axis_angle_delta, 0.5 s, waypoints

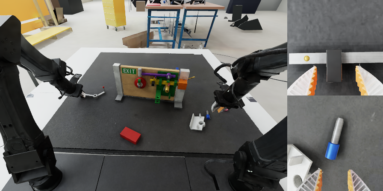R 276 -320 72, 18 13 -98, -2 -99 -14, 25. L 422 364 24, 49 -10 -87, -19 -98 1, 35. Camera -123 -2 487, 76 2 -65, 2 -100 0

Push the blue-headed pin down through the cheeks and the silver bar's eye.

right position: 0.0 0.1 0.0; rotation: 0.02 0.99 -0.16 0.4; gripper: 2.6
left position: 0.0 0.1 0.0; rotation: 0.99 -0.11 0.12 0.9; gripper: 0.0
